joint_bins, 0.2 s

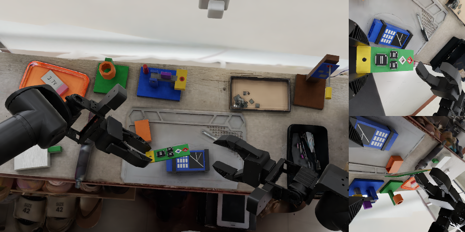R joints -2 -52 42 -106 26 -18 13, 333 -53 137, 38 83 -40, 66 6 75, 75. L joints -69 58 -100 -95 67 28 -53, 315 127 142, -33 -77 -55, -74 -15 65, 45. Camera 155 48 1155, 26 1 -97, 4 -100 0

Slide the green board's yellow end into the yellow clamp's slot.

132 124 125 131 151 116 96 205 127 115 130 143 148 146 118 0
